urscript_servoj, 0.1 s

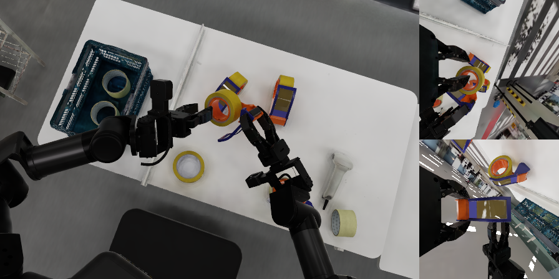R joints -23 -40 51 -75 89 11 -42, 538 -117 238, 65 74 18, -61 37 70, 60. L joints -39 39 -59 -109 106 14 53, 513 17 210, 61 -36 -70, -1 -89 45, 42. Camera 235 -78 1293, 18 4 -98, 30 -96 1
servoj([-0.3985, -0.6960, 0.8967, -1.3166, 1.5549, 0.1905, -0.7353]) # right
rq_move(101) # right
servoj([-0.6894, 0.6775, -1.0259, -1.9028, 1.8419, 0.2482, 0.9233]) # left
rq_move(148) # left

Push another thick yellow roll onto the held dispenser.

rq_move(206) # right
servoj([-0.6883, 0.6838, -1.0132, -1.9597, 1.8614, 0.2397, 0.9727]) # left
rq_move(92) # left
